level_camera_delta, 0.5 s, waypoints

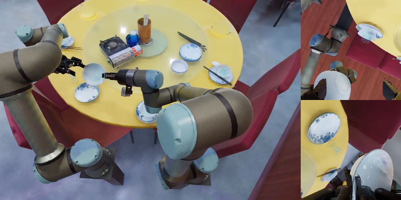R -219 696 560, -82 41 39, -57 -68 -47, 7. L -368 738 628, 90 14 -42, 34 40 85, 87. Camera 979, 1 86 52, 100 -1 0

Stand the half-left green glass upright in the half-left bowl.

R500498500432534533494 L500501500500500500501
